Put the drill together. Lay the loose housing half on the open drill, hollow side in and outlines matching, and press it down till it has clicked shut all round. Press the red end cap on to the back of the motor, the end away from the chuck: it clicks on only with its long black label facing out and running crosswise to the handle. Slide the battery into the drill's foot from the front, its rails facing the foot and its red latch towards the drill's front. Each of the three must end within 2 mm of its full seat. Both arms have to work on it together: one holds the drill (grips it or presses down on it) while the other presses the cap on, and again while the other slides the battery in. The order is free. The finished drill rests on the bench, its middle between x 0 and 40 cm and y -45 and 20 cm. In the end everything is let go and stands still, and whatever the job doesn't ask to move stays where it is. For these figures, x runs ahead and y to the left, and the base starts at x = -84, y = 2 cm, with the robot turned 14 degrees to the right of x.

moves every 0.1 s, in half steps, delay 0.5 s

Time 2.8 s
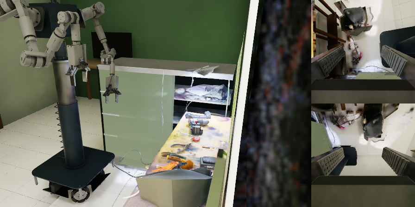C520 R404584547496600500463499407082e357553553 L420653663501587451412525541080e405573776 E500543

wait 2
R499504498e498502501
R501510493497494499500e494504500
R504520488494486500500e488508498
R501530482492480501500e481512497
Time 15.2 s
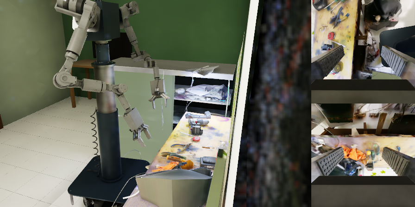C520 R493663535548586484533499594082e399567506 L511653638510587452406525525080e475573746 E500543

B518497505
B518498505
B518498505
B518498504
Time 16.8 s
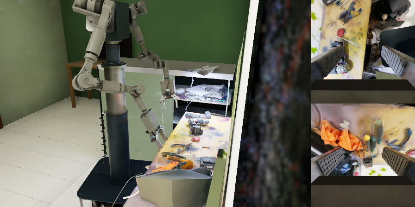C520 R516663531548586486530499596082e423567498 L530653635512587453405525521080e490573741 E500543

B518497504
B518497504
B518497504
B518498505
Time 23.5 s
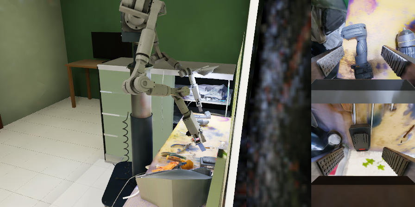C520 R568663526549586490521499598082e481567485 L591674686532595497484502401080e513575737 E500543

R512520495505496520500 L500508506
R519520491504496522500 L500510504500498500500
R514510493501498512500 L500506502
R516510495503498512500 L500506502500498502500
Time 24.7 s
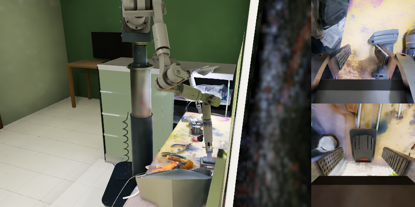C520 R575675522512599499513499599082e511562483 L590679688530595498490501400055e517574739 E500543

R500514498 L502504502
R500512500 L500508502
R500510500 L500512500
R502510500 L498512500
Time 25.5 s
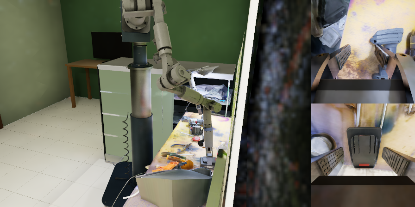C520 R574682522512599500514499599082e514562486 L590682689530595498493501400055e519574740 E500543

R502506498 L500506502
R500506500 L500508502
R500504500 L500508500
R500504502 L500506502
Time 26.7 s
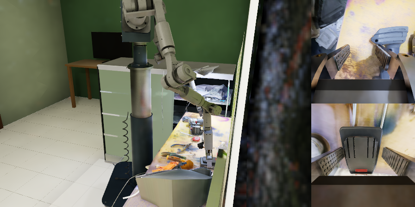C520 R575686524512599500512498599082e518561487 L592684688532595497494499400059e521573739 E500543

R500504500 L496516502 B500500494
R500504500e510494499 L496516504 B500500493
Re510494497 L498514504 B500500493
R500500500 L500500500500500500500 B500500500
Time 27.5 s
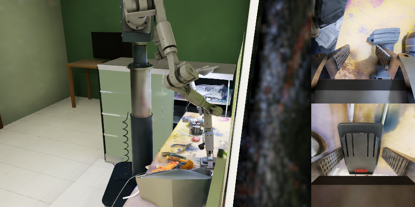C520 R575688524512599500512499599082e520561488 L592684687532595496494498400060e522572741 E500543

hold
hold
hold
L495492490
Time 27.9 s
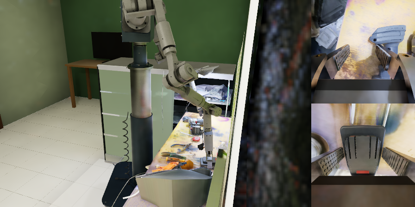C520 R575688524512599500513499599082e520561487 L591684688531595497494499400059e523572740 E500543

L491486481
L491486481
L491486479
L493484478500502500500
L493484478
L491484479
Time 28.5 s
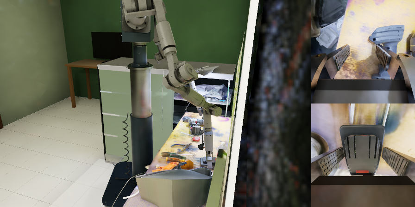C520 R575688524512599500513499599082e520561487 L590682686531595497493499400059e522572740 E500543

L493488482e512496501
L495494484e514496501
L493496486
L493494482500502500500
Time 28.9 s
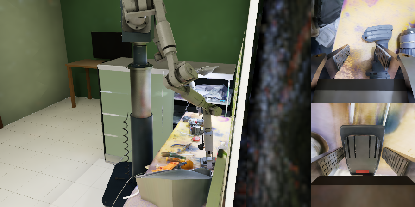C520 R575688524512599500513499599082e520561487 L589679682531595497493499400059e522573739 E500543

L493496484
L495496486
L495496486
L495496488
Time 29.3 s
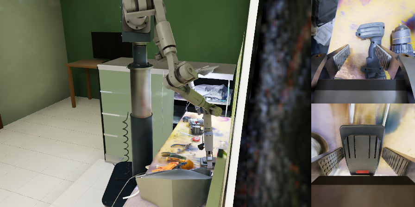C520 R575688524512599500513499599082e520561487 L586677679531595497493500400059e523573739 E500543

L495496490e514496501
L497498490e516494503
L499498492502502498500
L497498492
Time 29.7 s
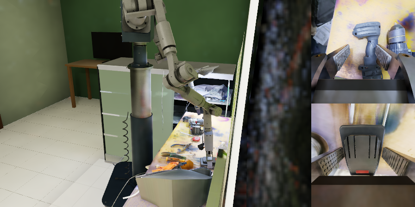C520 R575688524512599500513499599082e520561487 L585676676531595497492499400059e523573737 E500543

L495498492
L498498494
L498498496e512496505
L498498494e514494505
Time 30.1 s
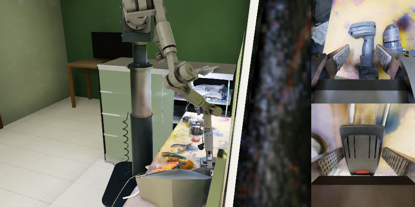C520 R575688524512599500513499599082e520561487 L584675674531595497491500400059e524572737 E500543

L500498496
L500500496
L498500496
L498498496
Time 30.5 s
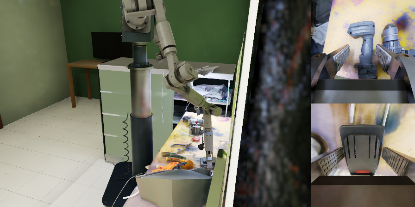C520 R575688524512599500513499599082e520561487 L583675672531595497492500400059e525572736 E500543

L498498496500502500500
L500500494e512496503
L500500494e514496503
L500498496
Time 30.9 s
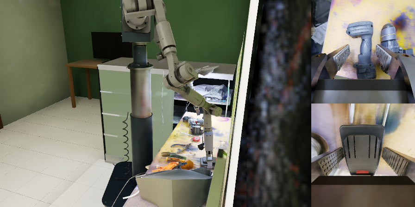C520 R575688524512599500513499599082e520561487 L583675672531595497491500400059e526572736 E500543

hold
L498498496
L500500498
hold
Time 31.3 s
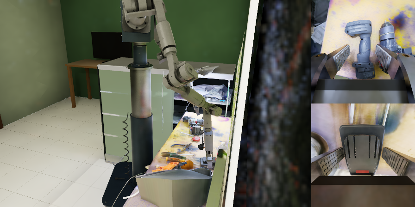C520 R575688524512599500513499599082e520561487 L583674671531595497490500400059e527572736 E500543

hold
hold
L502510500
L502520498500498502500
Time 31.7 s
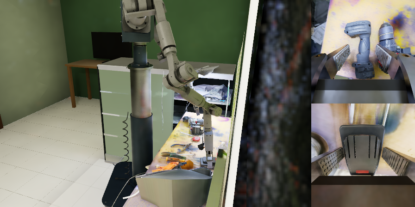C520 R575688524512599500513499599082e520561487 L582674670531595497490500400059e528571735 E500543

L502522498
L502520498
L502520500
L502518500e514496495
L502512500500500502500e516494497
L504508500
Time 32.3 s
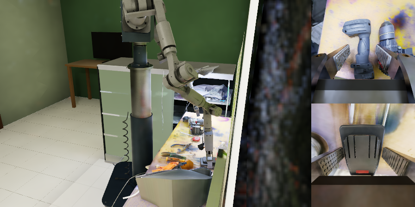C520 R575688524512599500513499599082e520561487 L583677669531595497491500400059e528571734 E500543

L502512500
L500512500
L500510500
L500510500
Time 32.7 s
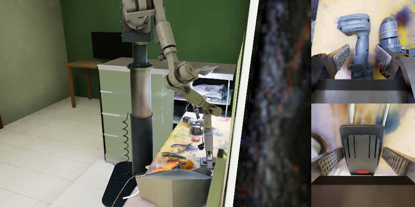C520 R575688524512599500513499599082e520561487 L583681669530595497491499400059e529571732 E500543

L500508500
L500506500e514494501
L500508500e516494501
L502506502
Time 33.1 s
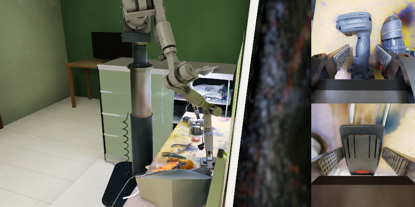C520 R575688524512599500513499599082e520561487 L583683669530595497492499400059e530571731 E500543

L500506500
L500506500
L500504500
L500504500
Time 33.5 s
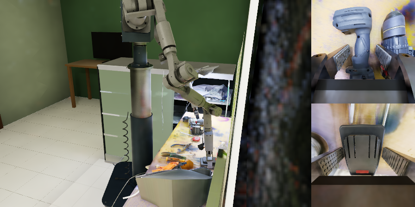C520 R575688524512599500513499599082e520561487 L583685669530595497491499400059e531571730 E500543

L500504500
L500506500e512496501
L500506500e514494501
L502504500
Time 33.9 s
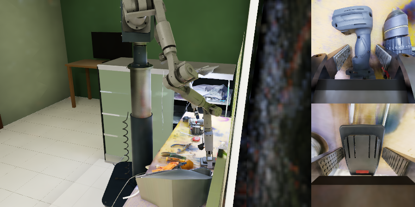C520 R575688524512599500513499599082e520561487 L583686669530595497491500400059e532571730 E500543

L502504502
L500504500
L500504500
hold
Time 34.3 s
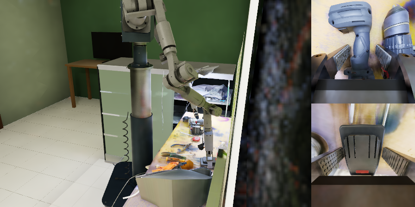C520 R575688524512599500513499599082e520561487 L583687669530595497491499400059e532570729 E500543

hold
hold
hold
R500500498500500500460 L500502500500500500460
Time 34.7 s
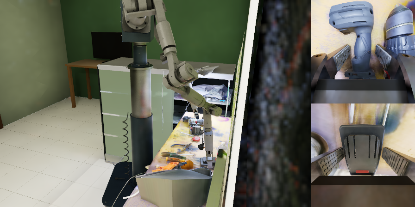C520 R575688524512599500513499599082e520561487 L583688669530595497491500400059e533570729 E500543

R500500498500500500460 L500502500500500500460
R500502500500500500460 L500500500500498500460
R500500500500500500460 L500500500500500500462
R500500500500500500460 L500500500500500500462
L500500500500500500462
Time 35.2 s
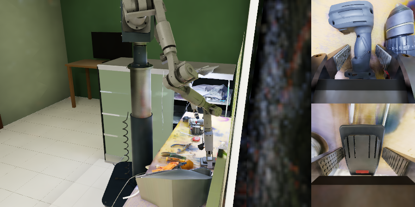C520 R575688524512599500513499599073e520561487 L583688669530595497491500400047e533570729 E500543

hold
hold
R500492502500504500490 L500488498
R500482504500510500490 L500476498
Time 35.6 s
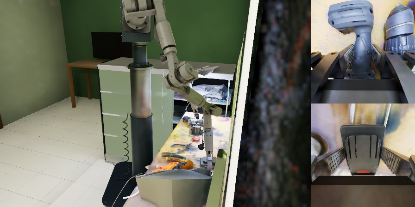C520 R575688524512599500513499599073e520561487 L583688669530595497491500400038e533570729 E500543

R500480506502510500490 L500474498
R500480504502510502490 L500474496
R500482502500510502490 L500476496
R502492504500510500490 L500476496
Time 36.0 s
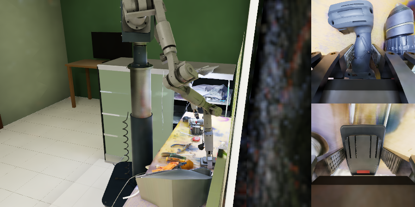C520 R575687524511599499514499599073e520560487 L583687669530595498491500400038e533570729 E500543

R502498506502512500490 L500474496
R498498506502514502490 L498472496
R498498506502516502490 L500472494500502500490
R500500506502514500490 L500476494e515492513
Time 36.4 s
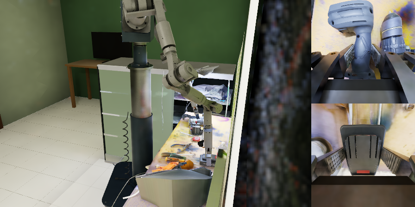C520 R574683525510600499522499597073e519560486 L582682669530595497492500400038e534569732 E500543

R501500508502520500490 L497480490498512500490e517490515
R501500512502530502490 L497480484498522498490
R501500508502520502490 L497488490500512498490
R499500508502520502490 L497494490500512500490
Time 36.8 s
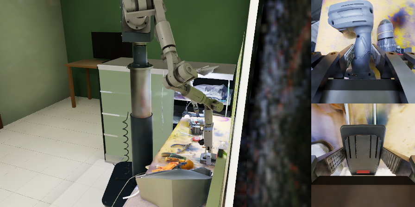C520 R575682525509600499533498594073e519561486 L582676668530595497491500400038e536568734 E500543

R499500512502532502490 L495494484500520500490
R501500514502534502490 L495496484500522500490
R499502514502534502490 L495500484498522500490
R499502516502534502490 L495500484500522500490
